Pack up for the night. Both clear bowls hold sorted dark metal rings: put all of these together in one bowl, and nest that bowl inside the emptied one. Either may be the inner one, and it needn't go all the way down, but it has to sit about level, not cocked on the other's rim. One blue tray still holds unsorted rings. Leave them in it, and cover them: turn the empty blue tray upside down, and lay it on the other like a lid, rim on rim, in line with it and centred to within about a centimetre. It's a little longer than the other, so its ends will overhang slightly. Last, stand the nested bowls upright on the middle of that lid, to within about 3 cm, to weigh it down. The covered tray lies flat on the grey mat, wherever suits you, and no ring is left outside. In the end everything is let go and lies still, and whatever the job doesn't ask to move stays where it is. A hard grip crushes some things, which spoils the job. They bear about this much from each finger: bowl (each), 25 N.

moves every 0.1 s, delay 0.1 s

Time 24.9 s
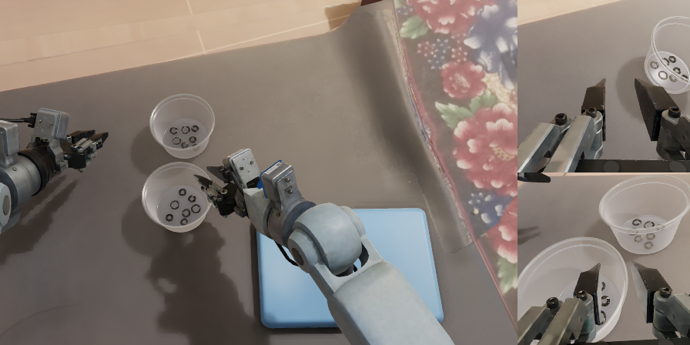C564 R472738366438552559575519563027e570700247 L431732381533563570594481473025e406671240

R493522506e507498516
R494515503e513498517
R498508502500500500494
R498503500500500500494
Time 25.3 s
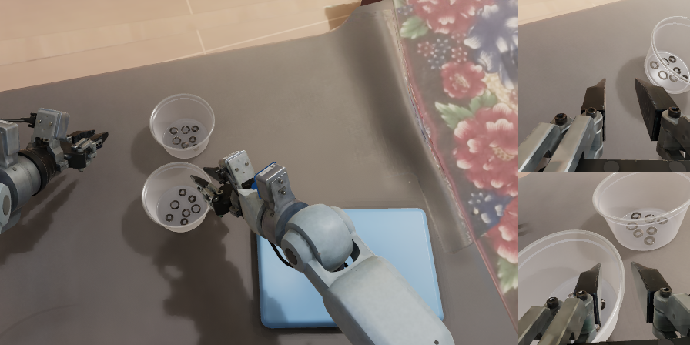C564 R470744368438552559575519563025e572700251 L431732381533563570594481473025e406671240

R499501500500500500487
R499500500500500500488
R499500500500500500489
R500500500500500500492
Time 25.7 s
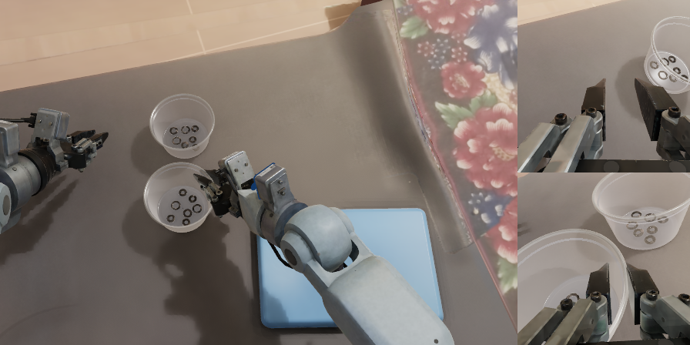C564 R470744368438552559575519563010e572700252 L431732381533563570594481473025e406671240

hold
hold
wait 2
R500493500
R500487500
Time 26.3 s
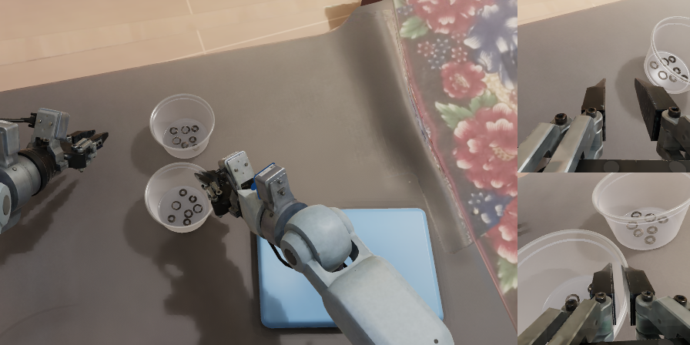C564 R470744368438552558575519563009e572700252 L431732381533563570594481473025e406671240

R499471504e513498513
R500461508e516496520
R500465511
R498475510
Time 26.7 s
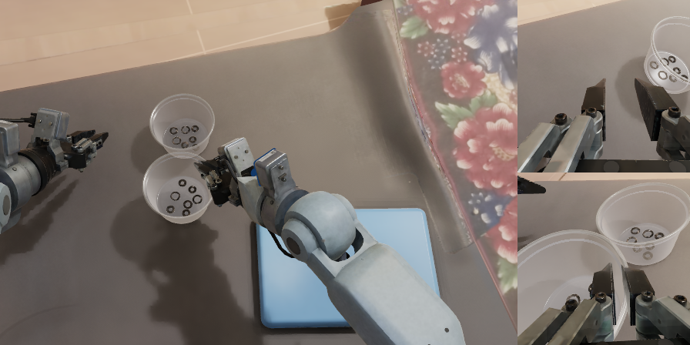C564 R470732370438552559575519563009e576699257 L431732381533563570594481473025e406671240

R500489505e508497512
R501494503e508498509
R501498501
hold
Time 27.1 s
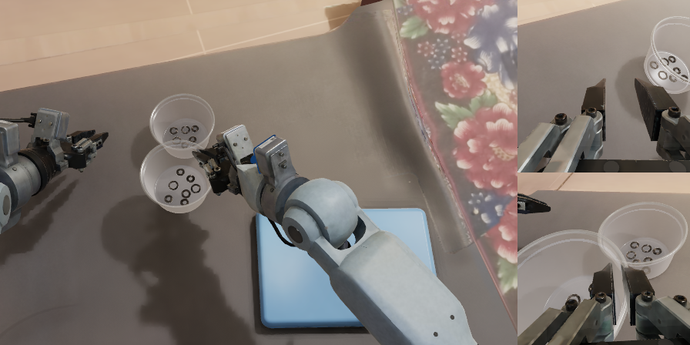C564 R470730371438552558575520563009e577698260 L431732381533563570594481473025e406671240

hold
hold
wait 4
R500494502505496497500
R499489505510493495500
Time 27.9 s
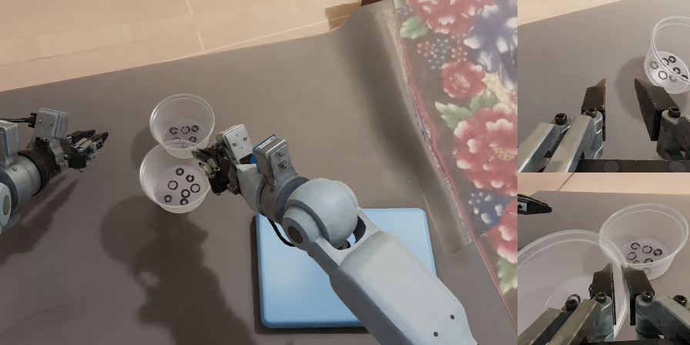C564 R470729371437551559574517565009e580697263 L431732381533563570594481473025e406671240

R499480521517489491500
R497475533522485488500e532474556
R499473547523486487500e527467564 Le493491502
R500477553522488486500 Le492490502
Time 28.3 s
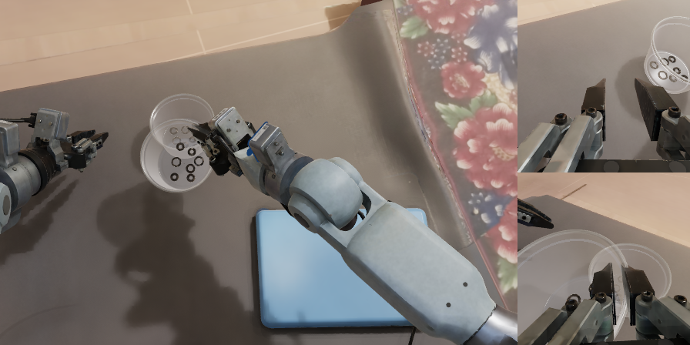C564 R469720384433543561562486578009e586690278 L432732381534562571594480473025e406671240

R496481555521489487500 L498501499
R497485557521489487500
R499490557523490486500
R497491555525490486500
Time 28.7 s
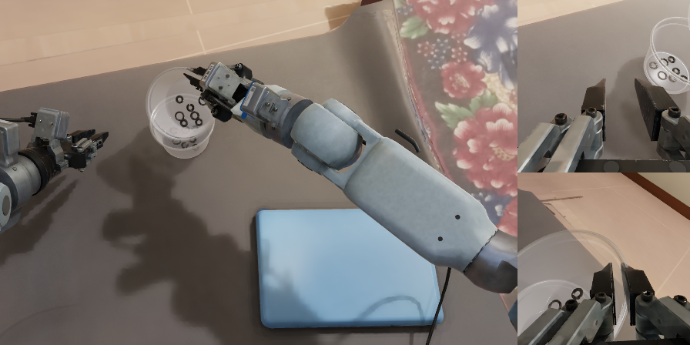C564 R467712403430535562546456577009e587679294 L431732381533563570594481472025e404669240

R492501536527489484500 Le492490503
R491510522530489482500 Le491489503
R488512495531490481500
R487507477532491481500
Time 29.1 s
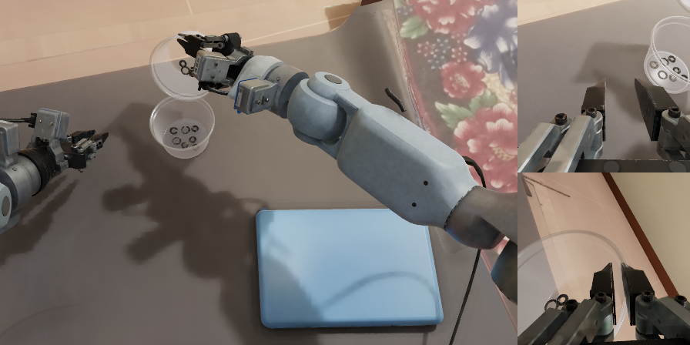C564 R463711416426522564517415550009e581670304 L431732381533563570594481473025e403667240

R484500465532491482500
R484500462532492483500
R486502463530493484500 Le494491503
R488506465529494485500 Le493490503
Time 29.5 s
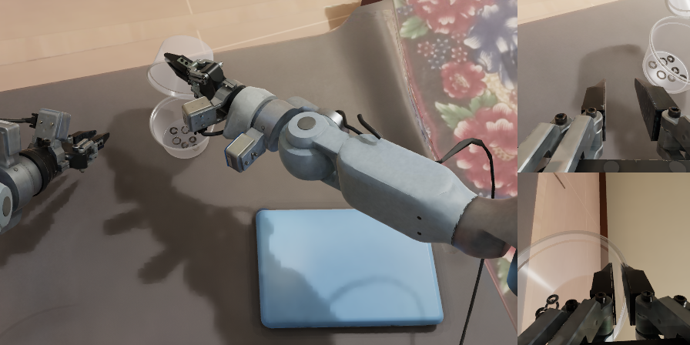C564 R458710403423510563490401504009e584670304 L432732381533563570594480473025e402666240

R491508471525496487500
R493510475521498488500
R495509481517499491500
R496508484514499493500
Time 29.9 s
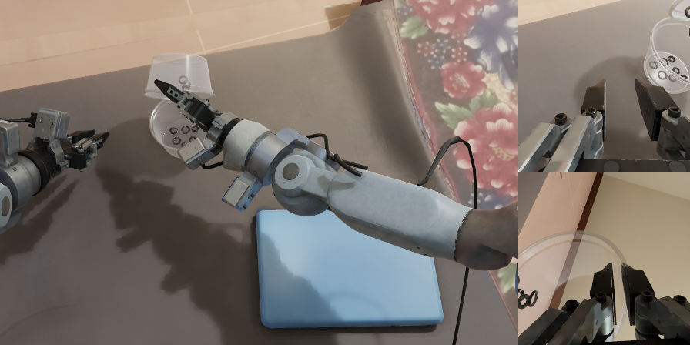C564 R456712394422502562475407471009e585670304 L431732381533563570594481473025e401664241

R497507489509499495500 Le495492503
R498505493505500497500 Le494491503
R499502498
R499502499
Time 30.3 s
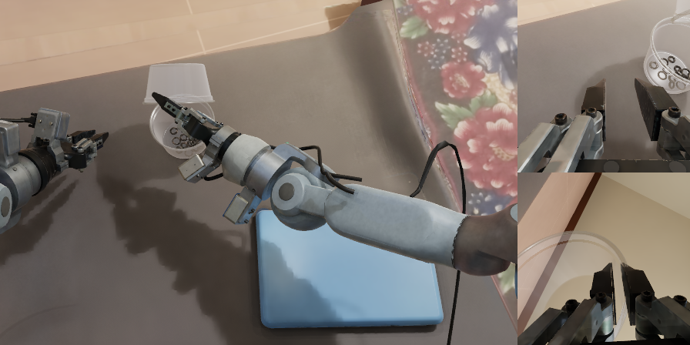C564 R455713391422500562471412463009e585671304 L431732381533563570594481473025e400663241

R502495500494500503500
R505489501488500506500
R513486499476501512500
R519488496466502517500
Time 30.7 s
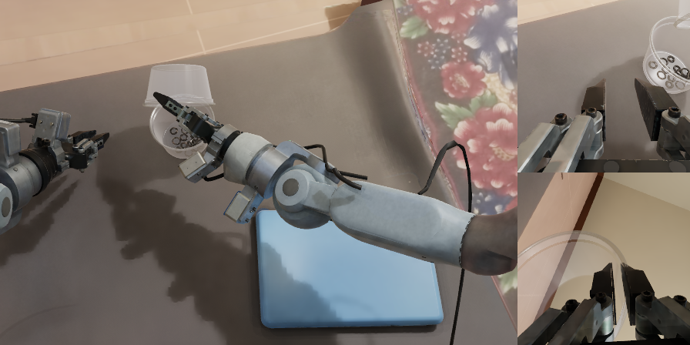C564 R458712391422506562478404482009e590670302 L432732381533563570594481473025e400662241

R527491488464504518500
R531495482464505518500 Le496493503
R537499475466506517500 Le496492503
R542501474468507516500
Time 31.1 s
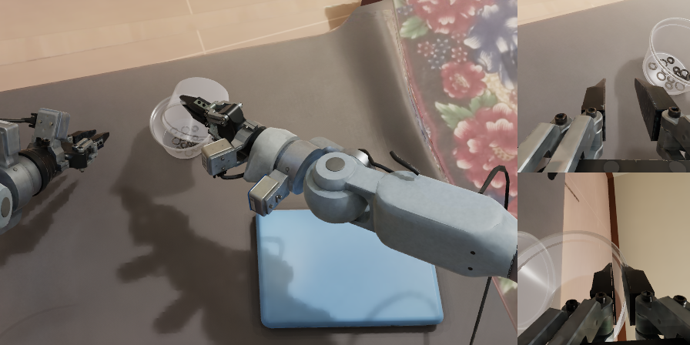C564 R469712385423519561500404529008e603671296 L431732381533563570594481473025e399661242

R547508472469508515500
R549512471471509514500
R552513470472510513500
R554511469473510512500
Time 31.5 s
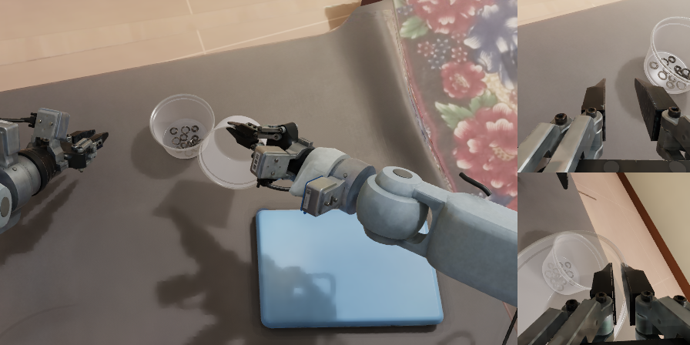C564 R488716374425530559523429566008e620671284 L431732381533563570594481473025e399660242

R555509469474510511500 L504500503
R555510469475511511500 L509500506e500496508
R555511469475512511500e534482459 L521500512e506500515
R555514468475512510500 L530501517
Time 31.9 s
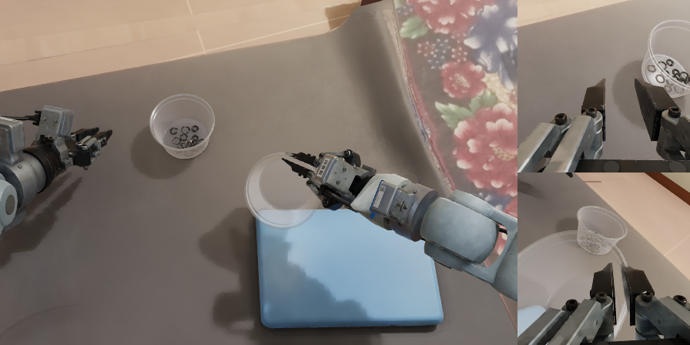C564 R513720360429542556547469583008e637664267 L435732384533563571594481473025e400661245

R553516468474514511500 L535503520
R551518468473515510500 L534504521
R543520469477514509500 L528508519
R537522471481512507500 L525511517
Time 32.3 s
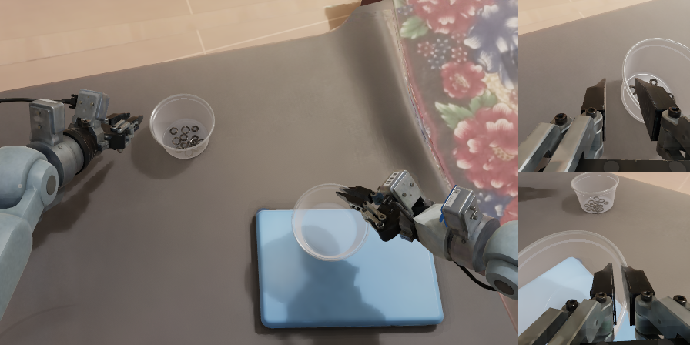C564 R531726350432551553563504577008e647655256 L447733391533563571594481473025e405664252

R521522475490506503500 L514512511
R510519483497502500500 L506510507
R502511491 L499505504e501496507
R502507496 L500502501e499495504
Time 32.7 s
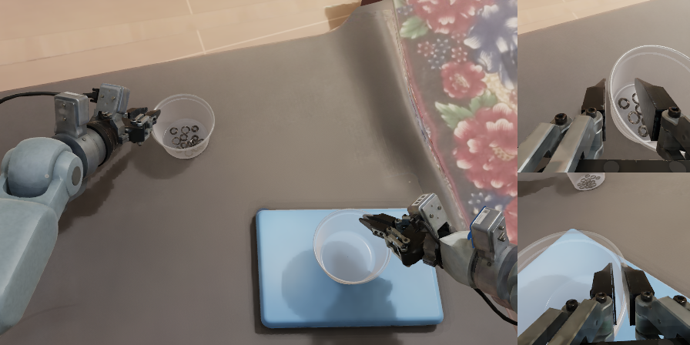C564 R538733341434555551569516571008e651649252 L452737395533563570594480473025e410666257

R501502500
hold
hold
hold
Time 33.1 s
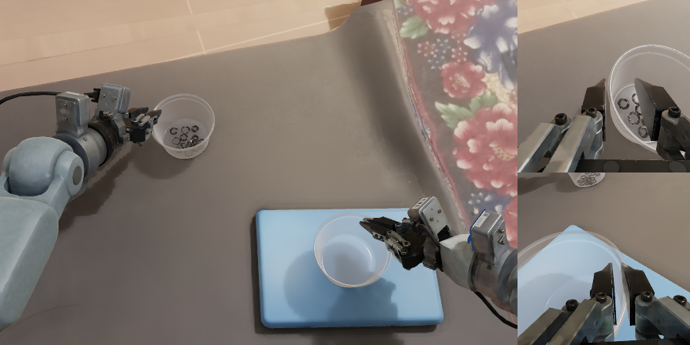C564 R538733341434555552569516571008e651650252 L452737395533563570594481473025e409665258

hold
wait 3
R500504500500500501500 L502511505
R500509500500500502500 L504522510
R500509499 L506523507
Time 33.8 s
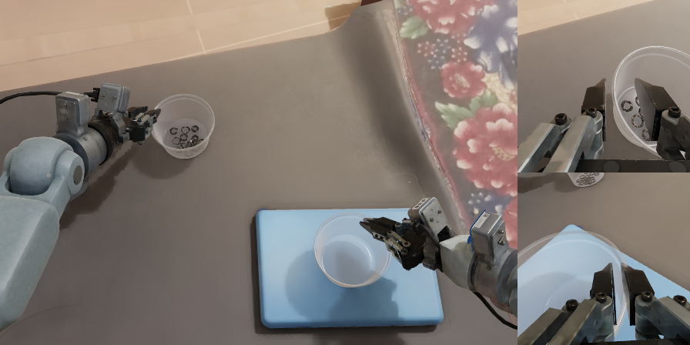C564 R538735341434554552569517571008e651650251 L453740398533562571594481472025e411665259

R500508498 L502518504
R499503499500499500517 L499508502499500501494
R499501499500499501517 L501503501499500500494
R500500500500500501513 L502500500500501500487
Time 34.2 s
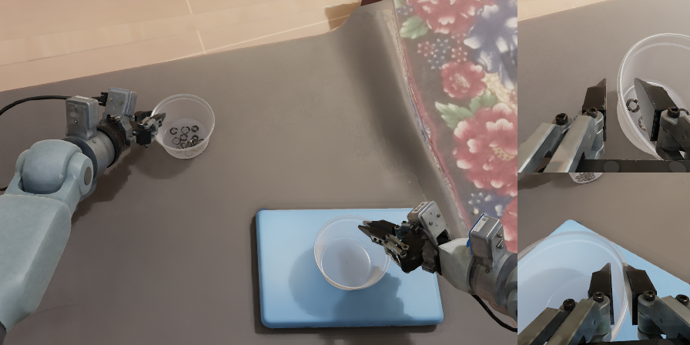C564 R539737341433554551569517571016e650652251 L453745398533563570594481473023e414667262

L502501500500501500488
L501501500500500500490
L501501500500500500493
hold
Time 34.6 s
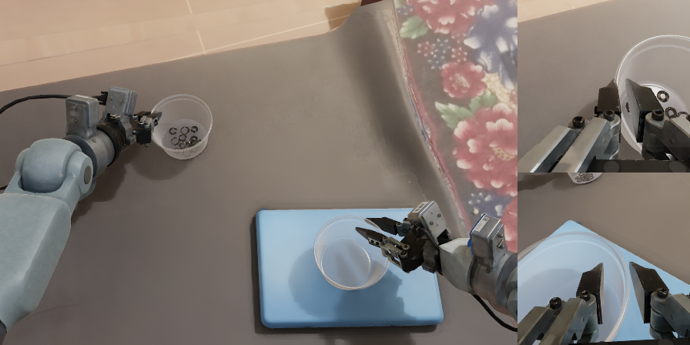C564 R539737341433553552568518571024e650652251 L453745399533563570594481473006e414667262

hold
hold
hold
R508491497 L501491499500500500506
R517482494 L500482499
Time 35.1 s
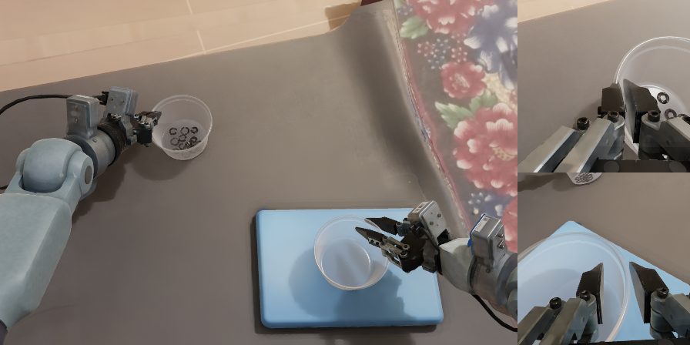C564 R539736340433553551569519570024e652648251 L454745398533564570594481472005e413666261

R531474496 L506461495
R538472496 L512446491
R543475499 L530445479
R542479500 L542454468
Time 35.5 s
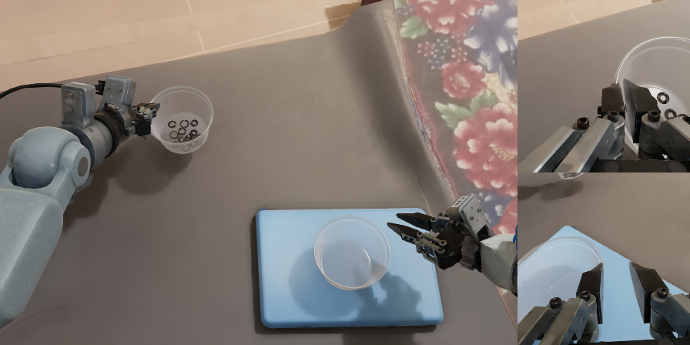C564 R552727340433553552569518570024e656634251 L456731395532564570595482474005e409664257

R532486501 L551469458
R522493502 L553474456e489497482
R510497500 L553482454e490497486
R504499500 L553486453
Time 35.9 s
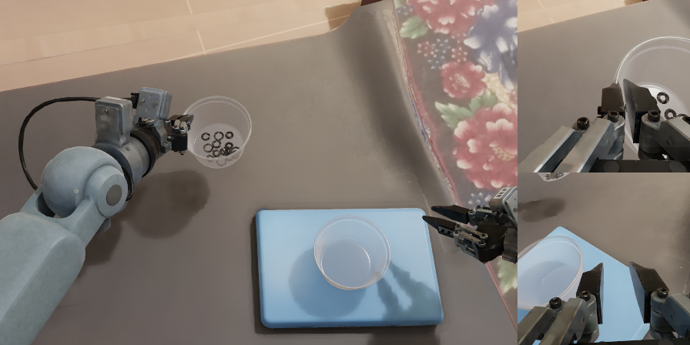C564 R563722340433553552569518571024e659619253 L473719380532564570595481474005e405665249

L555491451
L555493451
L556495452e505508497
L555497452e507507501
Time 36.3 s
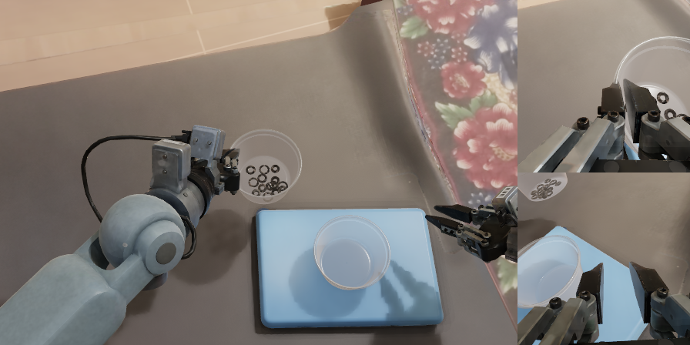C564 R563722340433553552569518570024e659618253 L493716362532563571595482474005e406669245

L553500452
L555501451
L549503455
L543504460
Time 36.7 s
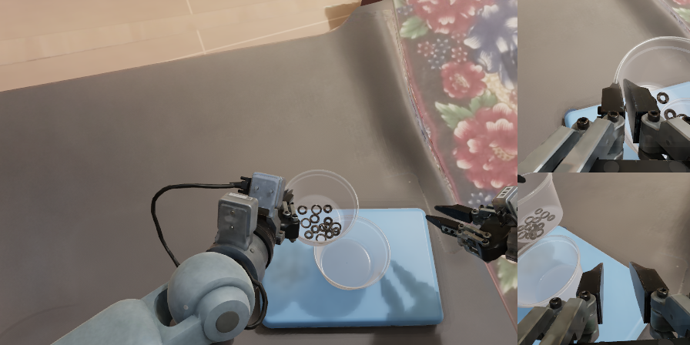C564 R563722340433553552569518571024e659618253 L516717343532563570595482473005e412675245

L529504473e512508504
L519503481e506502506
L507500493
L504499497
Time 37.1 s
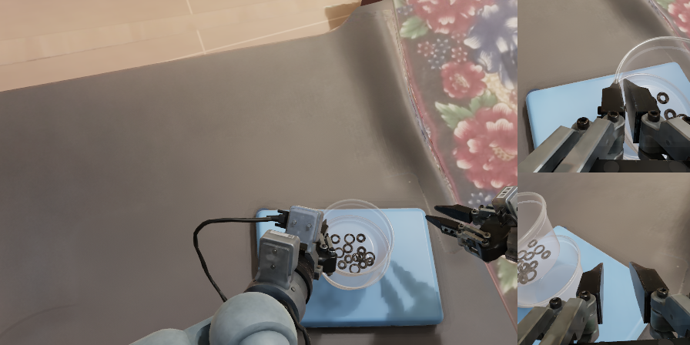C564 R563722340433553552569518571024e659618253 L524719335533563570594481473005e416678245

hold
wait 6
L501506502499500501500
L502512504
L501523504499500502500
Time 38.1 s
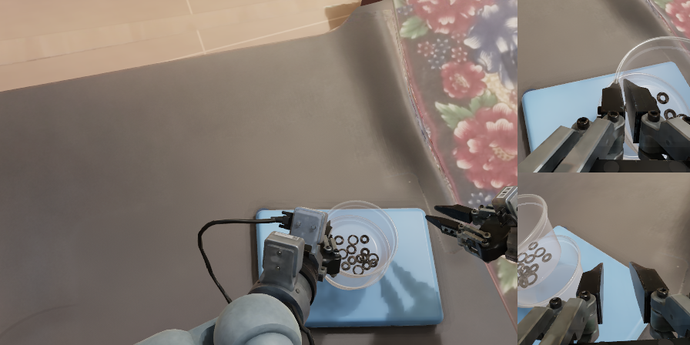C564 R563722340433553552569518571024e659618253 L525720336533564570594482473005e417679245

L501530502
L500530500
L499526499
L499517499
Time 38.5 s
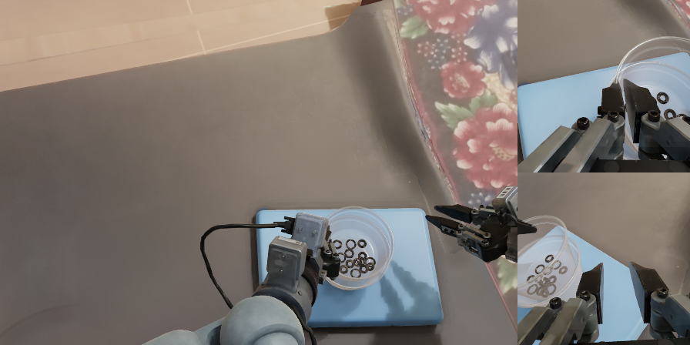C564 R563722340433553552569518571024e659618253 L526728337532564570595483473005e418680245

L500511499
L501506499499500501514
L500503499499500501510
L500502499500500500508
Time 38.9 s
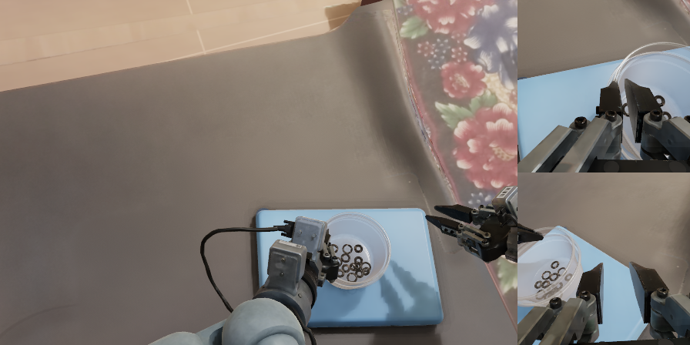C564 R563722340433553552569518571024e659618253 L526732337531565570595483473011e419680245

L499502499
L499502499
L499503499
L499502499
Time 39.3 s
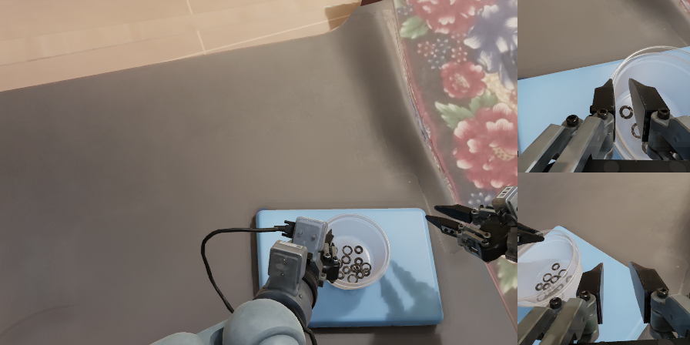C564 R563722340433553552569518571024e659618253 L526732337532564570595483473015e419680245

L494492495
L489481490
L479470489
L471465489
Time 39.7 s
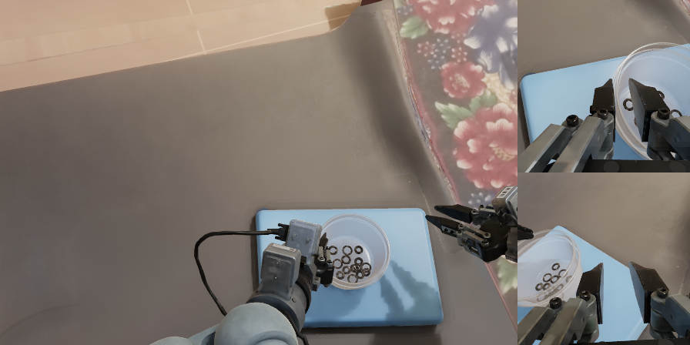C564 R563722340433553552569518571024e659618253 L521727333532565569595483473015e414677242

L466465492501500500513
L467467493501500500513
L475475496501500500522
L484483498501500500515
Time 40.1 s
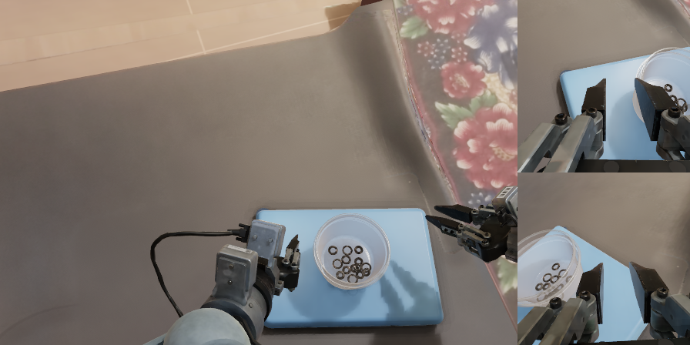C564 R563722340433553552569518571024e659618253 L508716329531565569595484473030e404669237

L494491499501501499510
L498496501e495493502
L500498502e498496504
hold
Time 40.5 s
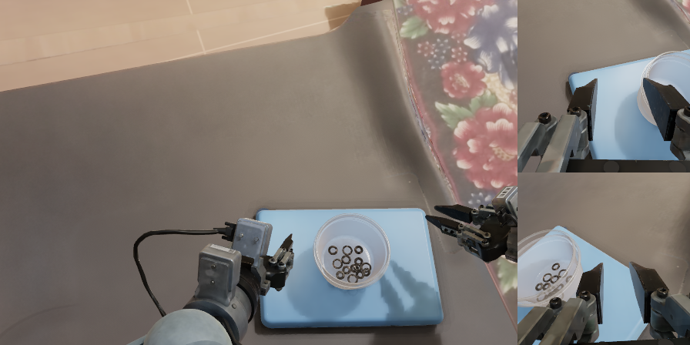C564 R563722340433553552569518571024e659618253 L506714329532565569595483472039e401666236

hold
hold
hold
hold
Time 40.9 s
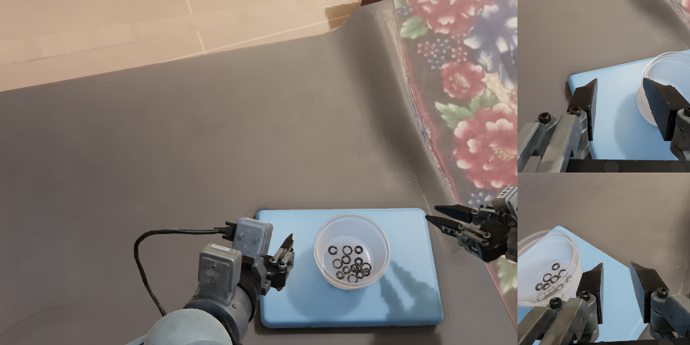C564 R563722340433553552569518571024e659618253 L506714329532565569595483472039e400665236

hold
hold
hold
hold
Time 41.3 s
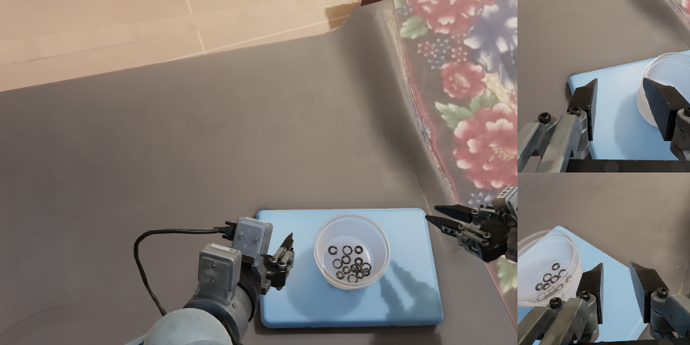C564 R563722340433553552569518571024e659618253 L506714329532564569595483472039e400665236

hold
hold
hold
hold
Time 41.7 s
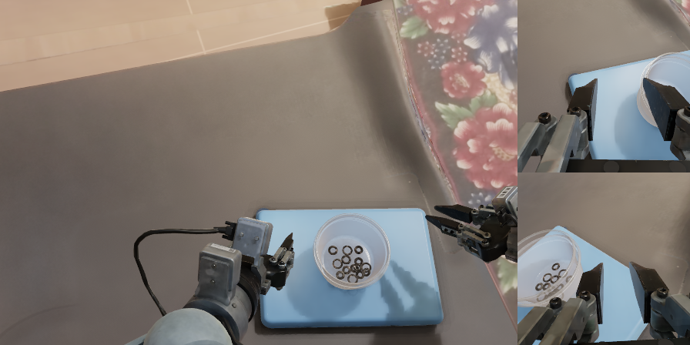C564 R563722340433553552569518571024e659618253 L506714329532565569595483472039e400665236

done
